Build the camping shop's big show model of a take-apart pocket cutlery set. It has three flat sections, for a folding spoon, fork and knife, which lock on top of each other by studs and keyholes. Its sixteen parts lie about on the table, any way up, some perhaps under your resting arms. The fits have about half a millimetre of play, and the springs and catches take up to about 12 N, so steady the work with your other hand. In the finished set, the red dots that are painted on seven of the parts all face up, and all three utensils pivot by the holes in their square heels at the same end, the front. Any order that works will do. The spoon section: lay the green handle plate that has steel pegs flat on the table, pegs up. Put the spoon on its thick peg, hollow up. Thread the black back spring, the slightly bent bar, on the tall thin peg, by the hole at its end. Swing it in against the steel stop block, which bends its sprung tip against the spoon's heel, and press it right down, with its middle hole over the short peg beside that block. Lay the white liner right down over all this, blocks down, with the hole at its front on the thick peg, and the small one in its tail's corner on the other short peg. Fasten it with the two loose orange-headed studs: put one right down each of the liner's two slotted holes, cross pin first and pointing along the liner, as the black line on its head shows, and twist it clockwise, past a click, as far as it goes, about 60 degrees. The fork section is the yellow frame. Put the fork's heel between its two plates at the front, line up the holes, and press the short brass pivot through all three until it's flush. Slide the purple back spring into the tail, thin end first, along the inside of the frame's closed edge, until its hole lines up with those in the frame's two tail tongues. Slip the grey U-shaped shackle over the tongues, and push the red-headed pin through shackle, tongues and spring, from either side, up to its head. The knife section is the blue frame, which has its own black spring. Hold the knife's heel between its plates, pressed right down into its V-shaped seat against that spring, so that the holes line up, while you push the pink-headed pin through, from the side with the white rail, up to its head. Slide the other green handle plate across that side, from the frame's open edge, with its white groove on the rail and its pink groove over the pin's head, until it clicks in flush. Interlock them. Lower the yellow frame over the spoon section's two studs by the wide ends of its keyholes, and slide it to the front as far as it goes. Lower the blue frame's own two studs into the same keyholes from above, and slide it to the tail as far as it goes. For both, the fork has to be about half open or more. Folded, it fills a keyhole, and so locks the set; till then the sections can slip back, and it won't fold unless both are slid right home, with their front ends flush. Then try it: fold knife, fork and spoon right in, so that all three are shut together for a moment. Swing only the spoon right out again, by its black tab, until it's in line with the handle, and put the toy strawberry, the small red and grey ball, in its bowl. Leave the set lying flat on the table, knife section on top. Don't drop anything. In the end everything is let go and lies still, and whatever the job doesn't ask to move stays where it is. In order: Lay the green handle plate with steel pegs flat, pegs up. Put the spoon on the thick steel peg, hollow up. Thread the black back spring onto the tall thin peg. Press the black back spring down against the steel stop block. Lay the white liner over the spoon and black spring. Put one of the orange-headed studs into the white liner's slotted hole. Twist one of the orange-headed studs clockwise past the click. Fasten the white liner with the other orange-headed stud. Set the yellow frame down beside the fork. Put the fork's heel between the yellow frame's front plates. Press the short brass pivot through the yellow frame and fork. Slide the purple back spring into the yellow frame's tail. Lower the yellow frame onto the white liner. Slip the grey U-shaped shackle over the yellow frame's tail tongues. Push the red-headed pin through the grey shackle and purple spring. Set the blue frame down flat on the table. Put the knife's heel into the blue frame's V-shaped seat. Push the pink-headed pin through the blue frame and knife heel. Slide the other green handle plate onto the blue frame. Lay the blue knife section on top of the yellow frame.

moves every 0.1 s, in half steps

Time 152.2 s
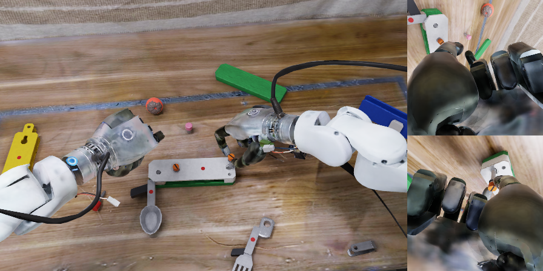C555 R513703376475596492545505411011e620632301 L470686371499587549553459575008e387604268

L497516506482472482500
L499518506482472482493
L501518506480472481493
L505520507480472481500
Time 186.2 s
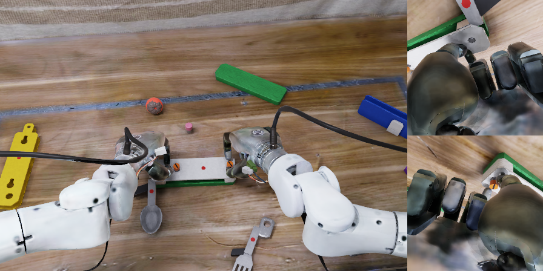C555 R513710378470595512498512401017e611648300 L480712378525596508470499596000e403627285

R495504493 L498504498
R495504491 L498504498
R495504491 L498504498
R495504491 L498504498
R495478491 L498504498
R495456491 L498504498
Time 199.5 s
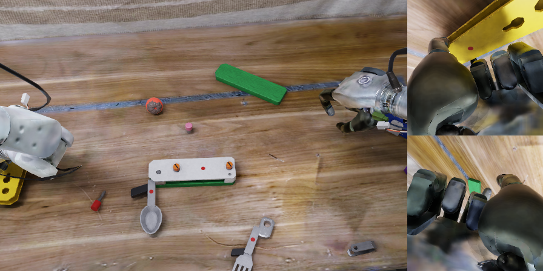C555 R567686390491598519542521412018e631637272 L396710388501596526400500503052e423589310

hold
hold
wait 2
L529490496500510500490
L556480491500518500490
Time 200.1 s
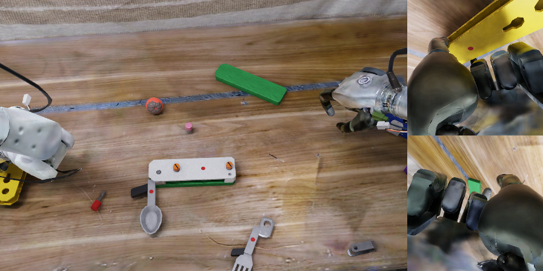C555 R567686390491598519542521412018e631637272 L399709387501596526400499507052e422587310

L574474490500522500490
L549480492500516500490
L549482492500516500490
L558478489500520500490
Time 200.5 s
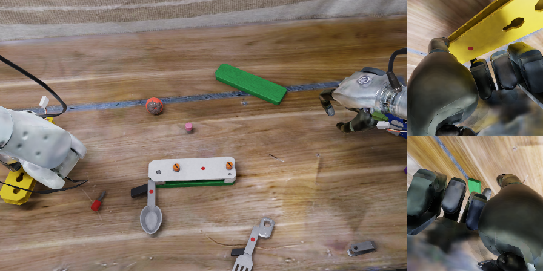C555 R567686390491598519542521412018e631637272 L410705385504597526402499519052e422582309

L572474487500524498490
L549480492502516500490
L549484492502514500490
L562484490500520500490e520472505
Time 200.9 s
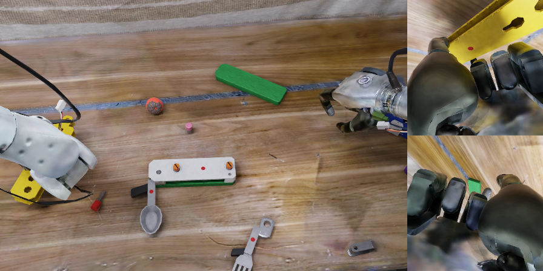C555 R567686390491598519542521412018e631637272 L420701383507596526405499531052e423577308

L578480488500524500490e524468503
L551484495500516500490
L551486493500516500490
L566486491500522500490
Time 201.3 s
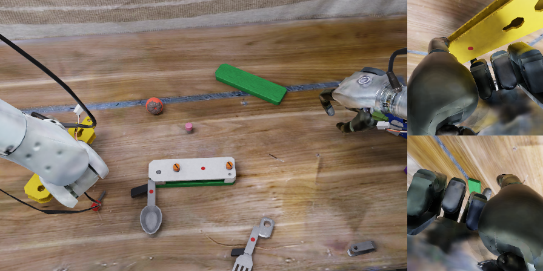C555 R567686390491598519542521412018e631637272 L431698381510596524409499542052e426572309

L580484486500526500490
L553488493500516500490
L549490492500516500490
L564490490502520500490
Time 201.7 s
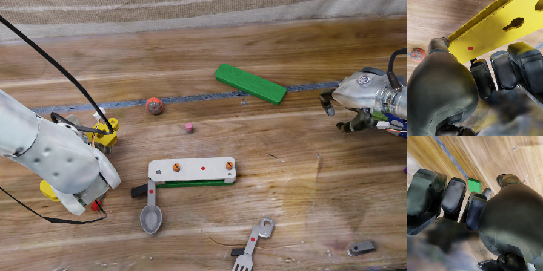C555 R567686390491598519542521412019e631637272 L443696379514596523416499554052e430569310

L578490486502524500490e539480507
L554492491500518500490
L550496490500518500490e514494502
L562496488500520500490
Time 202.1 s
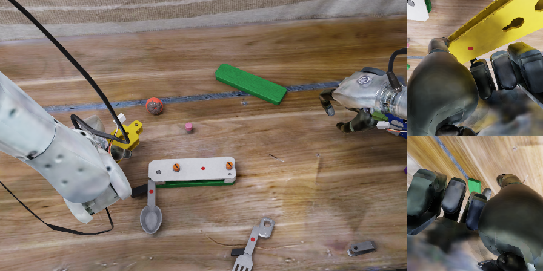C555 R567686390491598519542521412019e631637272 L452695378516596522422499563052e436566310

L579498484500524500490
L558498489500518500490
L556498491500518500490
L566498489500520500490
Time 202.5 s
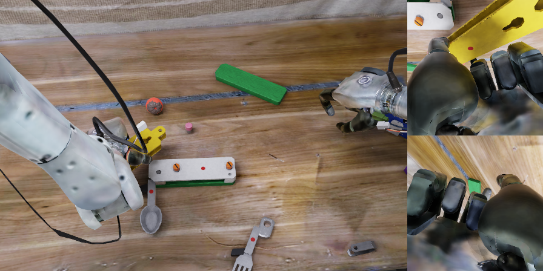C555 R567686390491598519542521412019e631637272 L465694375519596520432498573052e440565311

L583498485500524500490
L558500487500518500490
L556500489500518500490
L566500489500520500490
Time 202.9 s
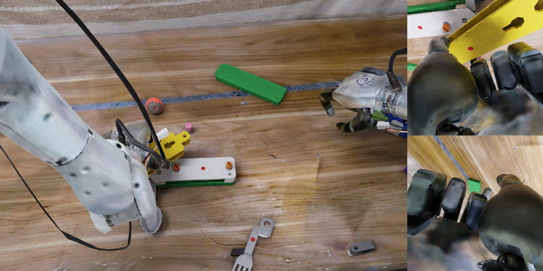C555 R567686390491598519542521412019e631637272 L477694373521596518442497582052e444565312

L583498485498524498490
L558500487498518498490
L554500487500518500490
L566502487500522500490
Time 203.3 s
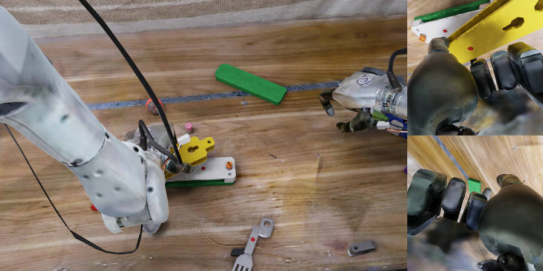C555 R567686390491598519542521412019e631637272 L488694371523596514454498589052e449565312

L583502483500526500490
L556500489500516500490
L556504489500516500490
L566506489500520500490
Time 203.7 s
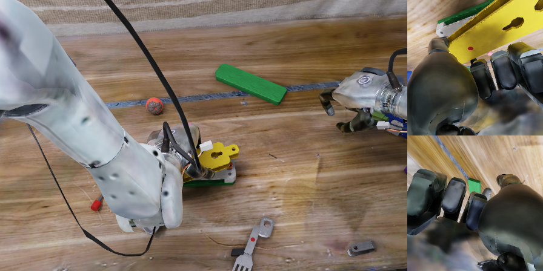C555 R567686390491598519542521412019e631637272 L500694369524596512465497594052e453565313

L583508485500524500490
L556508487498516500490
L554510487498518500490
L564512486500522500490
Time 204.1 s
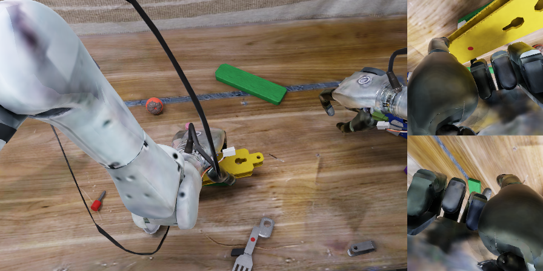C555 R567686390491598519542521412019e631637272 L509695367525596509476497597052e458566313

L579514484500524498490
L558512487498516498490e505522507
L556514487498516500490e499526508
L564518486500518500490
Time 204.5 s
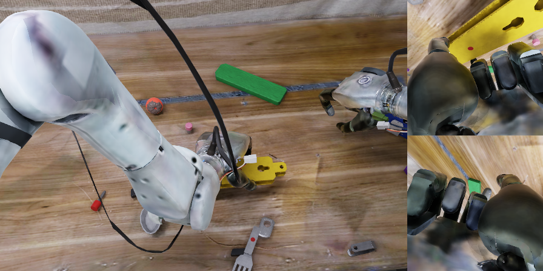C555 R567686390491598519542521412019e631637272 L522697365526596505491497600052e460570314

L581518482500522498490
L556514485498516498490
L554516487498516500490e497532508
L562520488500520500490e497542510
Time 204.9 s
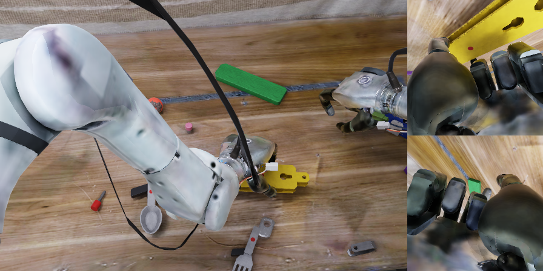C555 R567686390491598519542521412019e631637272 L534700363526597502505496600052e463575315

L579524482498520498490
L552518487498514498490
L552520485498514498490e503536504
L554524487500516500490e501544506
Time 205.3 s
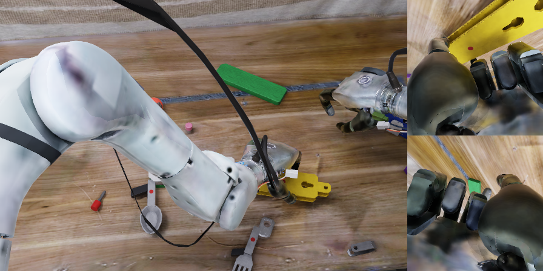C555 R567686390491598519542521412019e631637272 L544703361526596500516496599052e465581316

L556524487498514500490
L548520488498512498490
L534512490498508498490
L519518492e490532503
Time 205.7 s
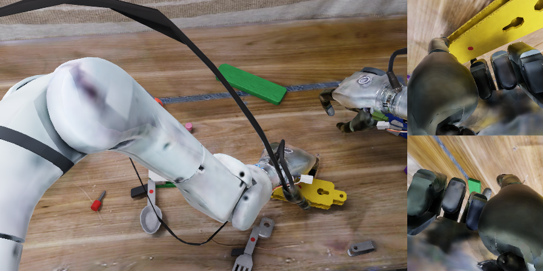C555 R567686390491598519542521412019e631637272 L552707360526596497523496597052e466586316

L509524495e483538504
L507524495498500498490
L507522495
L504518497
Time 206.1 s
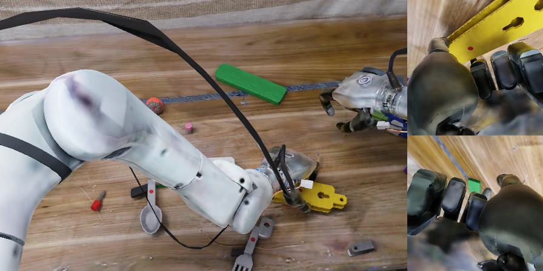C555 R567686390491598519542521412019e631637272 L552710360527596497523496597052e464592316

L504520497
L507518495e488530500
L507516495e484530502
L504510497
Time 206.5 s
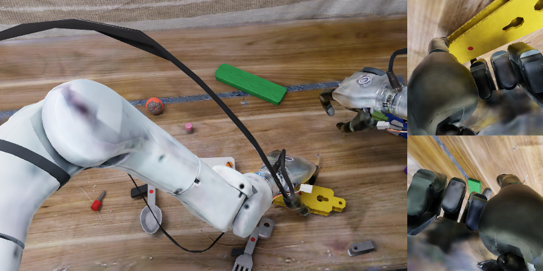C555 R567686390491598519542521412019e631637272 L553713359527596497524496597052e463596316

L504506497
L504502499
L504500499
hold
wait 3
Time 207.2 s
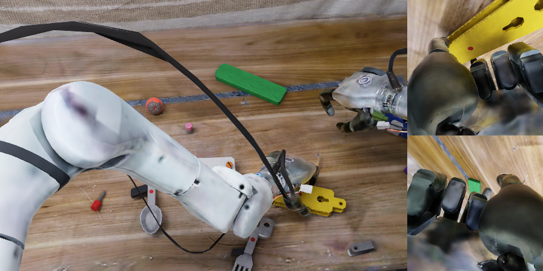C555 R567686390491598519542521412019e631637272 L553713359527596497524496597052e463596316

hold
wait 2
L500506498498502502490
L500512498
L502514498
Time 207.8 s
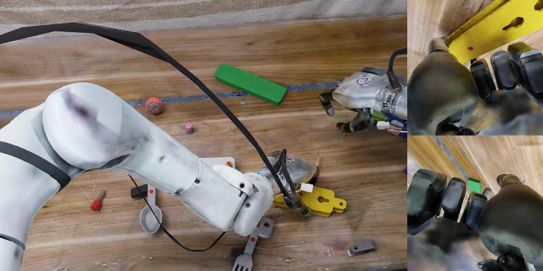C555 R567686390491598519542521412019e631637272 L553714359526596496524497597052e463597316

L503518494
L501512494500502500517e492516499
L501506496500502500517e490512501
L498502498498500500516
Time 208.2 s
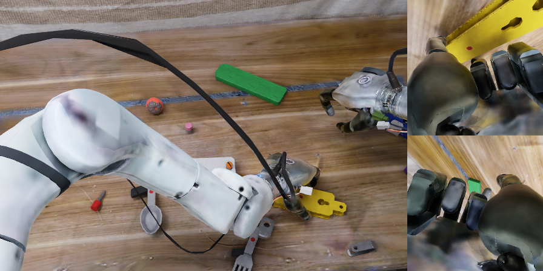C555 R567686390491598519542521412019e631637272 L554716359526596496525497597061e462599316

L501502496
L501502496
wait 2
L490468499
L482434500
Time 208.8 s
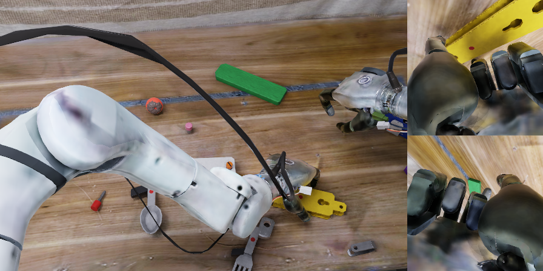C555 R567686390491598519542521412019e631637272 L553713358526596495526498597063e461597317

L485442508
L493472509
hold
L499502496
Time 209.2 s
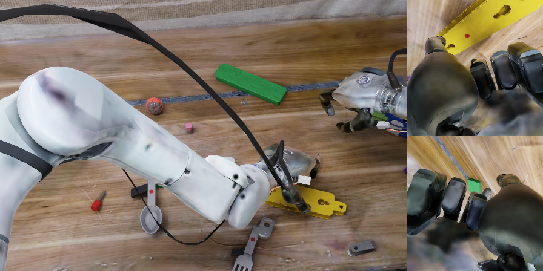C555 R567686390491598519542521412019e631637272 L552708359527596496525497597063e459592317

hold
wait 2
L469496502502498502500
L439490504
L420488512503498504500
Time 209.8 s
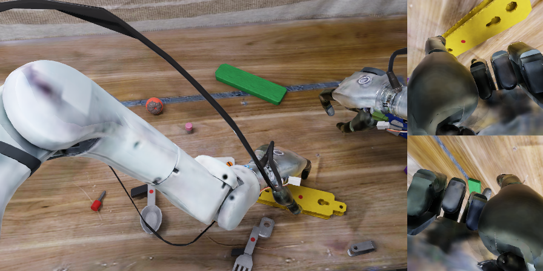C555 R567686390491598519542521412019e631637272 L545707359525597496525497597063e456589317

L446492511
R485510480496492499500 L450490510504498503500
R467518459492484499500 L441488506506498503500
R459524446490480499500 L420488510505498505500
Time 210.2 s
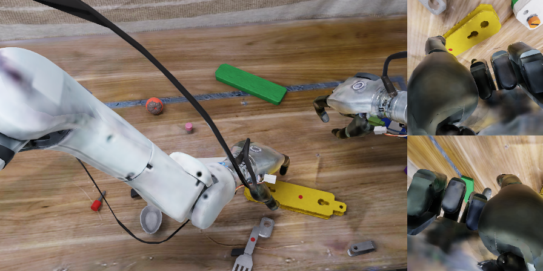C555 R563687385490598516548519414019e631637272 L534705360523597499524495597063e449585317

R474516466494488499500 L449492507e462486495
R476518467494488501500 L448490509e460488495
R467520457492482501500 L441488506502498500500
R461526446490478501500 L420488508503496504500
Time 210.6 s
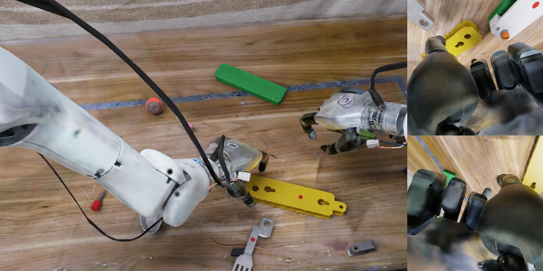C555 R557691377487599510557515419019e631637272 L523703361522598500524494597063e442581315

R478516469494488499500e496510503 L449492507
R478516471494488499505e494512503 L451490508504498503500
R465518461492484501505 L441486506
R458522450490480501500 L420486510504498503500
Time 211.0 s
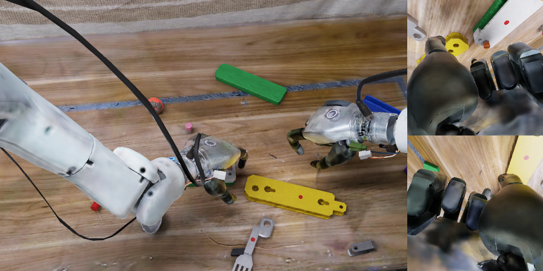C555 R551694370487599503565511425022e630638274 L512701362520598502523493597063e437577314

R476516467494488499500 L446492509
R476516469494488499500 L449492507504498503500
R467518459492484501500 L441488504504498503500
R459524446490480501500 L420486510505496505500e447484477
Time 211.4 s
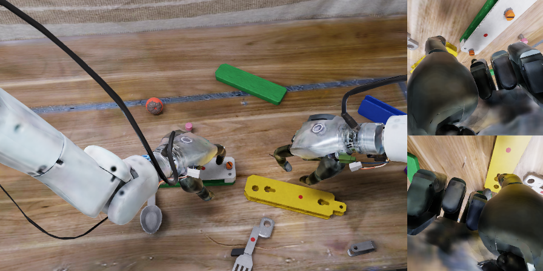C555 R545697362486599497573508432022e629638276 L501700363518598505522491597063e431574311

R476518469494488499500 L447490507e456494482
R474516468494486501500 L447492505
R465518457492482501500 L439490504502500502500
R459524446490480501500 L418488509503496504500
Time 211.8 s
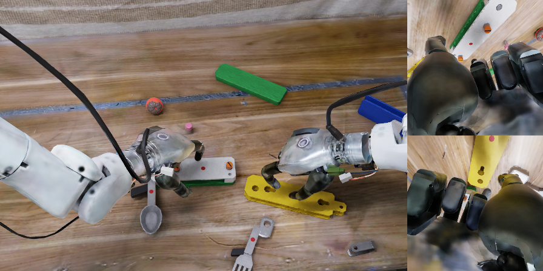C555 R540700356487599492579506439022e628640278 L492698364517598507522490597063e424572308

R456524448490480501500 L418488509505496505500e444490466
R456524448490480501500 L420486508505498505500e438496462
R458524448490480501500 L418488509504494503500
R476516469494488501500 L447490507
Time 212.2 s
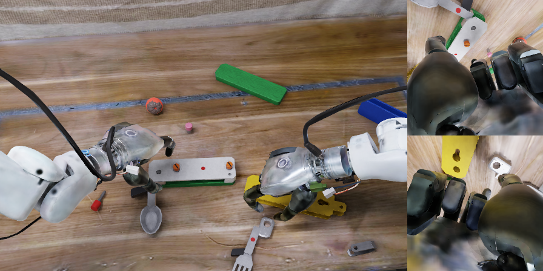C555 R531705345488598483587502451022e624644282 L475696365514599510520487597063e414570301

R474514468494488501500 L449490507502498502500
R467518459492484499500 L438486508504500503500e449502459
R457524446490478501500 L418486513505496505500e437506445
R474516466494486501500 L442492511504494501500
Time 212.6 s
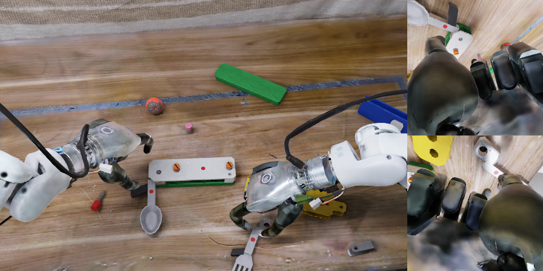C555 R525708337490597477592501460022e621647285 L464694366511599512521486597063e406570294

R493506489 L448490509504496501500
L438488508504498503500
L418486511503496504500e447510441
L444490509e449522445
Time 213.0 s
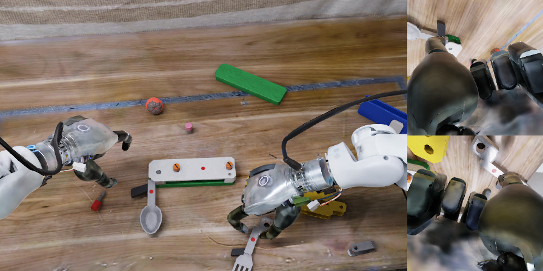C555 R524708337490597477592501461023e620648285 L455693366509599513522485596063e401570289

L446486511504494499500
L442482513506498501500
L420486512505496505500e465514445
L446490509e464524449
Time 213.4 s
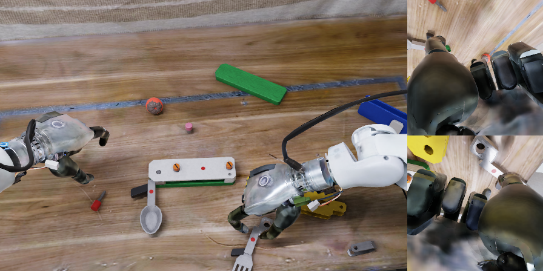C555 R524708337490597477592500461023e620648285 L442691368507599516520483597063e394572279

L446488509502494500500
L440484510504498501500
L424486512506496503500e474522450
L446492509e474532452
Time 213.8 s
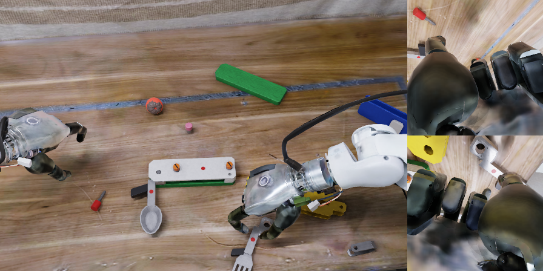C555 R524708337490597476592500461023e620648285 L431689369505598518519482596063e389575271

L459490509
L463492505502498500500
L459494505e486524466
L467494504e485530464
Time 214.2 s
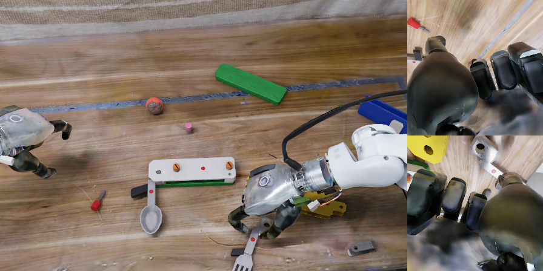C555 R524708337490597476592500461023e620648285 L425688369504598518519481596063e387579266

L473492507504498499500
L479496505
L482498502
L484500502e494514485
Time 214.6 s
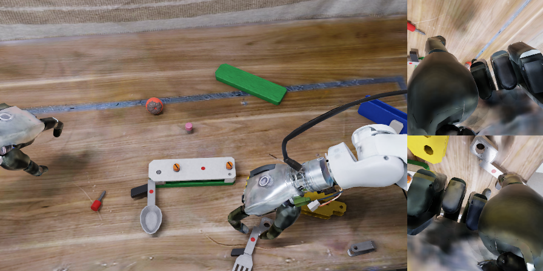C555 R524708337490597476592500461023e620648285 L421686370505598520519480596063e386582263

L482498502502498502500e494516483
L482498502
L490498501
L496498501
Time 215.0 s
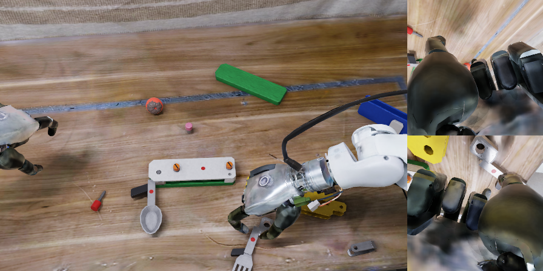C555 R524708337490597476592500461023e620648285 L419686370504598520518479596063e385583261

hold
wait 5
R499520496
R497538492
R494548483
